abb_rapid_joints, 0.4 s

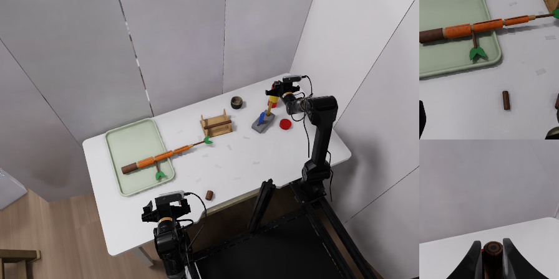R joints -13 112 -50 -1 -40 1, 498 -418 164, 93 -20 -31, -21 -98 0, 14. L joints -4 -2 -28 -6 70 6, 90 280 247, 78 -16 -60, -19 -98 1, 100. Camera -333 279 1292, 49 -20 -85, -38 -92 -1
T_ROB_R: MoveAbsJ [-12.6,111.7,-50.3,-0.5,-39.8,0.7], vmax, fine, tool0;
T_ROB_R: g_MoveTo 14.4;
T_ROB_L: MoveAbsJ [-3.8,-1.6,-27.5,-6.5,70.4,6.3], vmax, fine, tool0;
T_ROB_L: g_MoveTo 99.8;

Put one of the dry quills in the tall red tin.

T_ROB_R: MoveAbsJ [-12.6,111.7,-50.5,-0.6,-39.8,0.7], vmax, fine, tool0;
T_ROB_R: g_MoveTo 29.4;
